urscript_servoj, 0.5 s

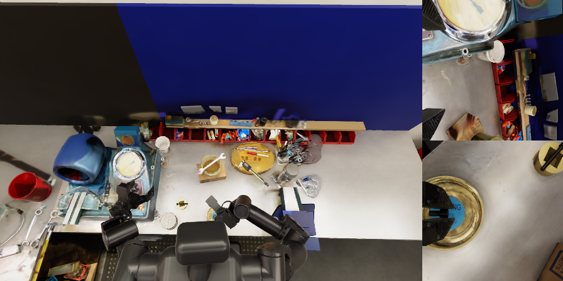R joints -23 -38 55 -119 -90 71 -55, 246 -62 58, 17 18 -97, 70 -71 -1, 13. L joints 20 7 28 -153 -14 70 -55, 371 325 266, 77 -23 -59, -27 -96 3, 103. Camera 61 -39 1402, 45 2 -89, 2 -100 -1
servoj([-0.4000, -0.6656, 0.9647, -2.0790, -1.5674, 1.2440, -0.9677]) # right
rq_move(223) # right
servoj([0.3576, 0.1283, 0.4869, -2.6729, -0.2434, 1.2245, -0.9632]) # left
rq_move(0) # left

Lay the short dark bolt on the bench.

servoj([-0.5314, -0.7601, 0.9824, -2.0194, -1.4627, 1.2277, -0.7113]) # right
rq_move(255) # right
